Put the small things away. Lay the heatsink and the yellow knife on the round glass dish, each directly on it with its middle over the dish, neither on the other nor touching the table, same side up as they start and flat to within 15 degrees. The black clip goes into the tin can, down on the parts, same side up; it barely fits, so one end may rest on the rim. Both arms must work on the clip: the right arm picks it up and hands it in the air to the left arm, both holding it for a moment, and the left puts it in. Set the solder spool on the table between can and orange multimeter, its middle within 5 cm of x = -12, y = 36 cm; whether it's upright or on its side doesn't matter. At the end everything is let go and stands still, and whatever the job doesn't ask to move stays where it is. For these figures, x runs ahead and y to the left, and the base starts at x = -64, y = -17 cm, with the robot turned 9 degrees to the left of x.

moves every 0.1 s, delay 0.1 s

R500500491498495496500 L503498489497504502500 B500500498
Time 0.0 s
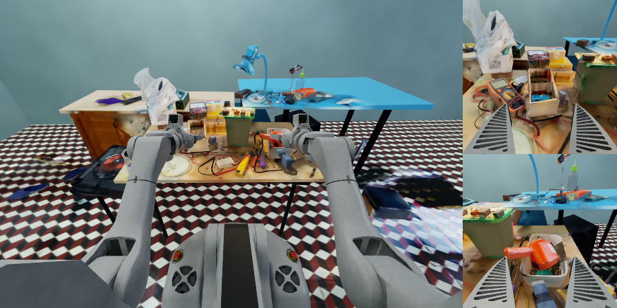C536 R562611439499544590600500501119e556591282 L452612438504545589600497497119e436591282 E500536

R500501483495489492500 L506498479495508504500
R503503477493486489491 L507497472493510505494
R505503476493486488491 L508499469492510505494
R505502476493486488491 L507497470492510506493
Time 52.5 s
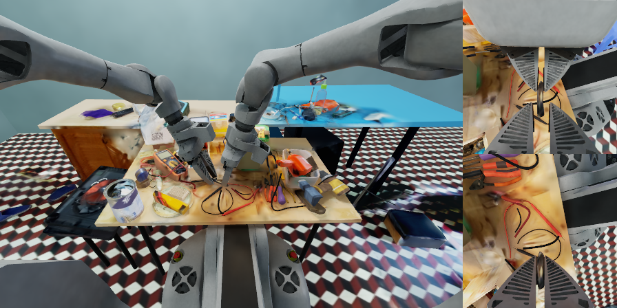C536 R494625372475597506475500403012e575514324 L484623374541591490476500403029e420499316 E500536

L501503500500500500494
L500501501501500500494
L500500501501500500488
L499500500500500501488
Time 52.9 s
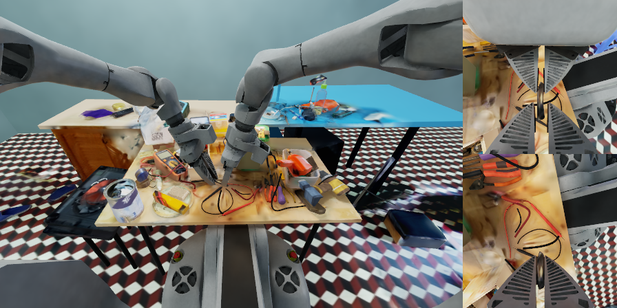C536 R494625372475597506475500403012e575514324 L485624374541590490476500403016e420500316 E500536

L498500502500500501490
L498500501500500500492
L498500501500500500495
L499500500500501500495
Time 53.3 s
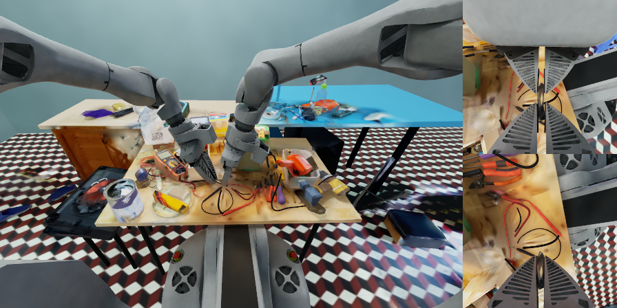C536 R494624372475597506476500403012e575514324 L485624374541591490477500403012e420500317 E500536

L499500500500501500504
hold
hold
hold
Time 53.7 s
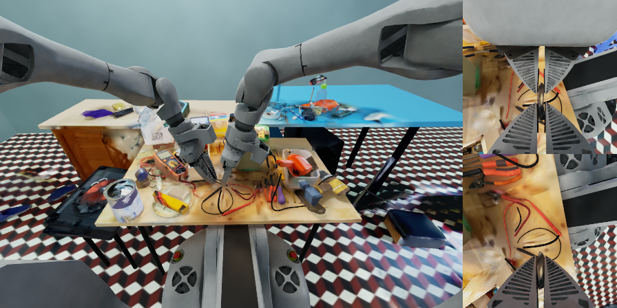C536 R493624372475597506476500403012e575514324 L485624374541591490476500403012e420500317 E500536

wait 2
R502501500
hold
R502501500500499500520
R502501500500499500520
R501501499500500500513
R499499498
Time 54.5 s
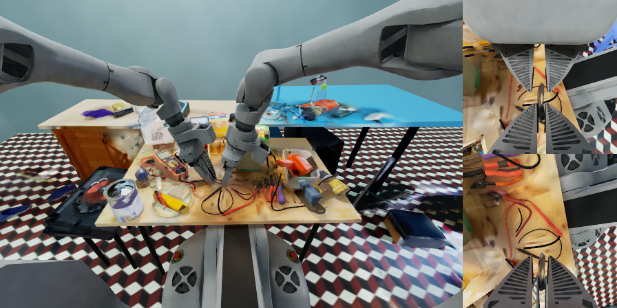C536 R494625373475597506476500403030e576513324 L485624374541591490476500403012e420500316 E500536

R505485498 L491495503
R511472497 L480490505
R510474499 L482491505
R512478499 L479491504500498500500
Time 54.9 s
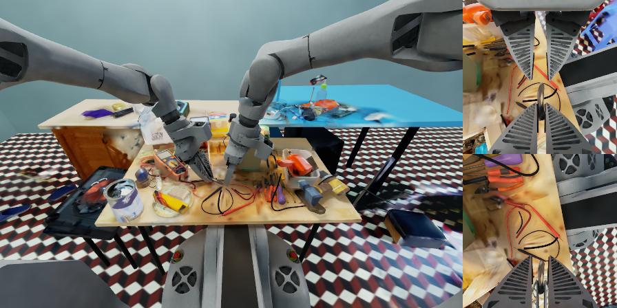C536 R498618371475597506476500403030e580509323 L479621375541591489476500403012e417499315 E500536

R517479497 L472489503
R523481497 L466488502501496502500
R528485498 L465489500501493502500
R527488498 L466489498500492502500
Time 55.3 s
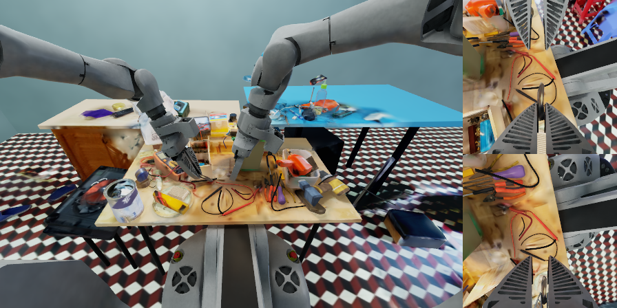C536 R506612369475597506476500403030e587505320 L466617374540591492482499402012e411496310 E500536

R524488498 L465490497500491502500
R514492499 L466491495501492502500
R505496501 L466491496501492502500
L466490497501492502500
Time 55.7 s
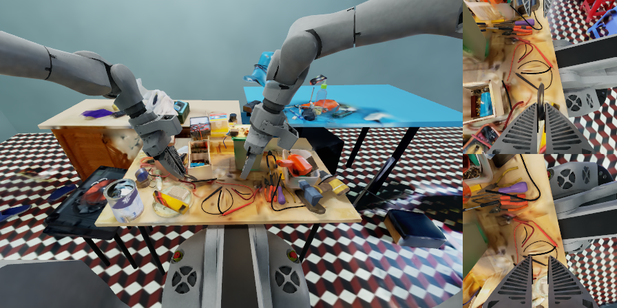C536 R511609369475597506476500403030e591503318 L452614372537593496492499400012e403493303 E500536

L466490496500492503500
L466490495500492502500
L467491495500492502500
L466491494500491502500
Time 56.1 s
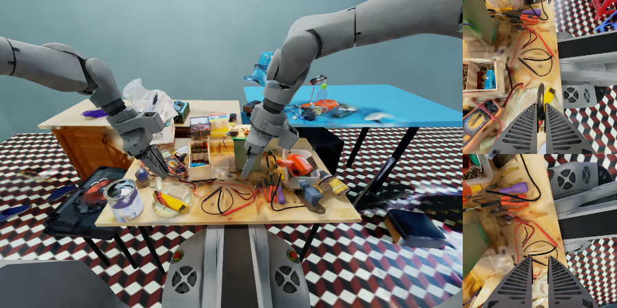C536 R511609369475597506476500403030e591503318 L440612370535594499501498400012e397491296 E500536

L467491495501492502500
L466491495501492502500
L467492494500492502500
L467493493500492502500
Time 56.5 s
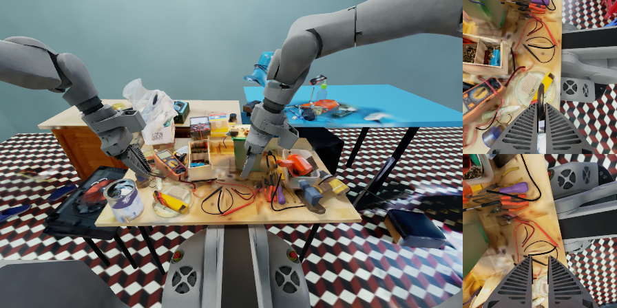C536 R511609369475597506476500403030e592503318 L427609367531595502512498401012e392491288 E500536

L467495493500492502500
L467496492501492502500
L468497492501492502500
L482497496500495500500e498495490
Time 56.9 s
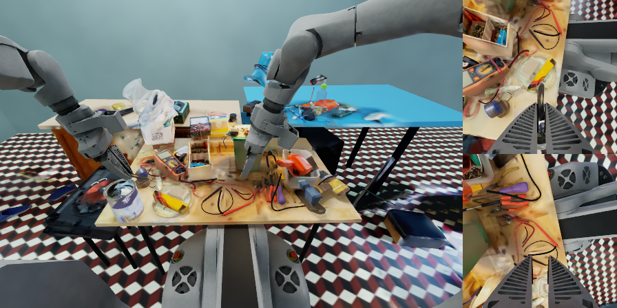C536 R511609369475597506476500403030e592503318 L413609363527596506522499403012e388491281 E500536

L485498497500495500500e500493494
L483496499502495501500
L483497499502495501500
L488499499501497501500
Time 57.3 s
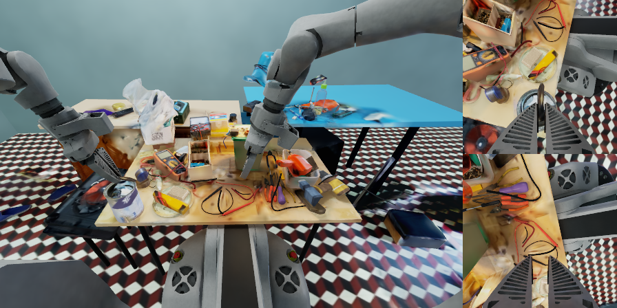C536 R511609369475597506476500403030e592503318 L406609361526596507528499404012e386491277 E500536

L490500498500498501500
L491500497500497501500
L491500497
L493500498
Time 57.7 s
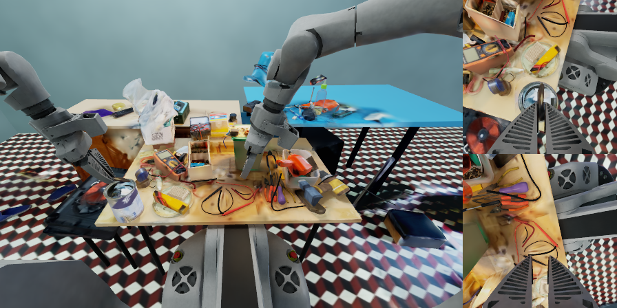C536 R511609369475597506476500403030e592503318 L402609360525597508531500405012e385491274 E500536

L494500498500498500500e501498499
L494501498e501497499
L495497502
L497498502501499500500
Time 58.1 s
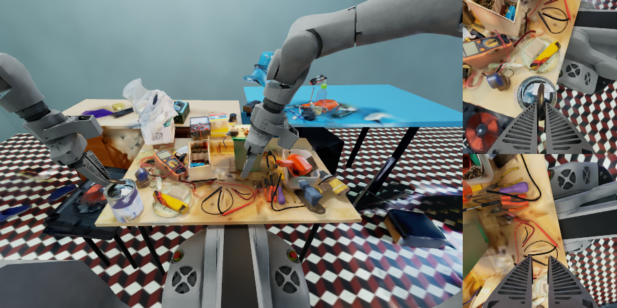C536 R511609369475597506476500403030e592503318 L400610359524597508532500405012e385491273 E500536

hold
hold
hold
hold
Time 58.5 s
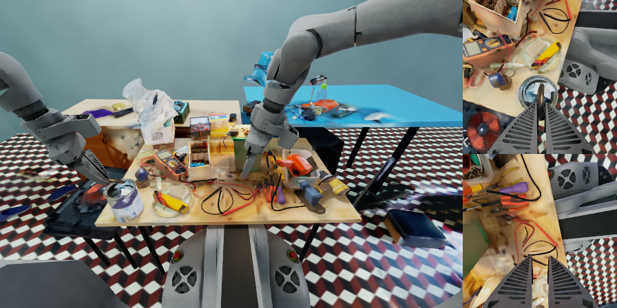C536 R511609369475597506476500403030e592503318 L399610359524597509533501406012e385492274 E500536

L500510503
L501520506
L503523504499499498500
L503521500499499497500
L503517499500500497500
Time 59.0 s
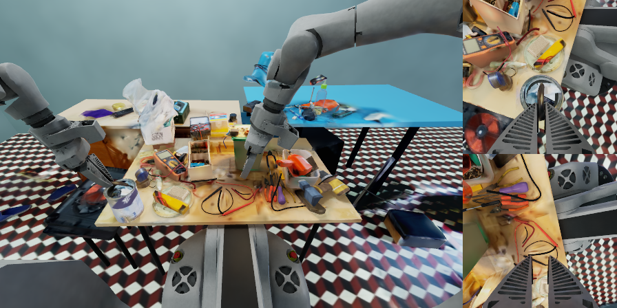C536 R511609369475597506476500403030e592503318 L399617361525596509534500406012e385494277 E500536

L504514500501500496500
L504511501502500494500
L503510500502500493500
L502509500502500493500
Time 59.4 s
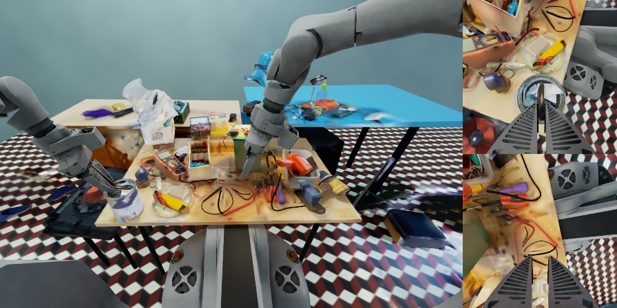C536 R511609369475597506476500403030e592503318 L400621361531594511533500406012e384497277 E500536

L502509499502500493500
L502506499501499496514
L502503499500499498510
L502500500500500499507
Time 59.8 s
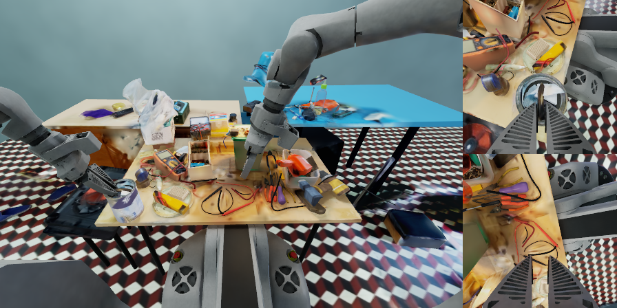C536 R511609369475597506476500403030e592503318 L400623361536592513534500406021e383500277 E500536

hold
L501492500
L501484500
L500474501499500503500
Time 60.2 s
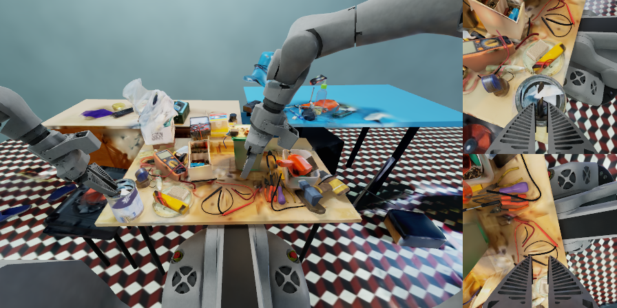C536 R511609369475597506476500403030e592503318 L400619360536592513534500406021e384498276 E500536

L500467501498500507500
L500460502497500509500
L500457503497500510500
L499473502499500507500
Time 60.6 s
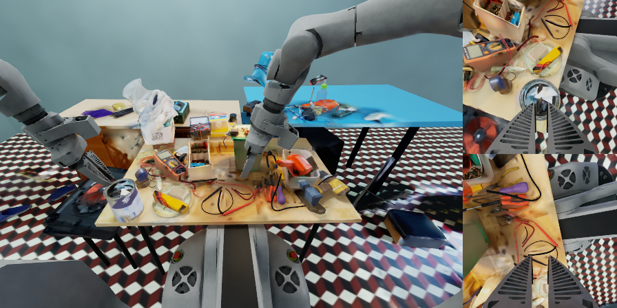C536 R511609369475597506476500403030e592503318 L401607360526596509534499406021e384493274 E500536

L499490501
hold
hold
hold
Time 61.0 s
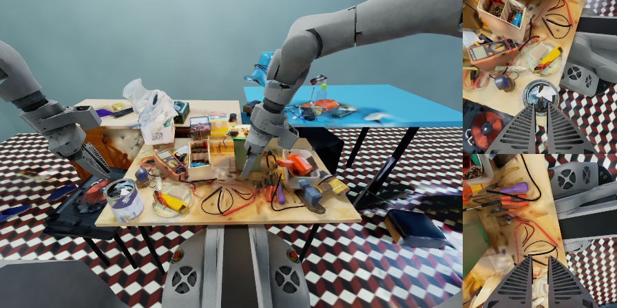C536 R511609369475597506476500403030e592503318 L401604361524597509534500406021e385489273 E500536

hold
hold
hold
hold
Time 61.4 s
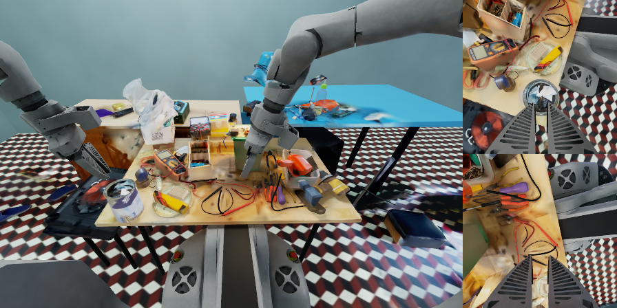C536 R511609369475597506476500403030e592503318 L400604361524597509534501406021e385489273 E500536

hold
hold
hold
hold
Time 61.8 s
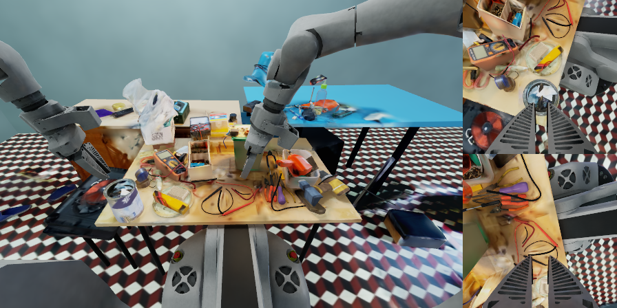C536 R511609369475597506476500403030e592503318 L400604361524597509534501406021e385489273 E500536

hold
hold
hold
hold
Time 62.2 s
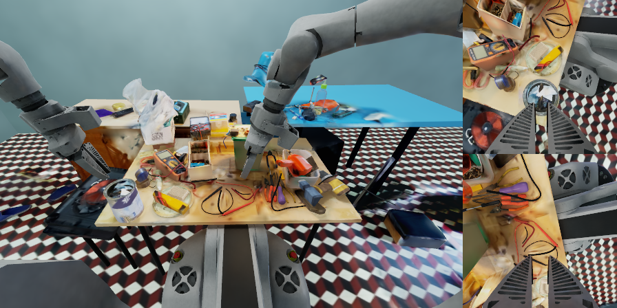C536 R511609369475597506476500403030e592503318 L400604361524597509534501406021e385489273 E500536

done
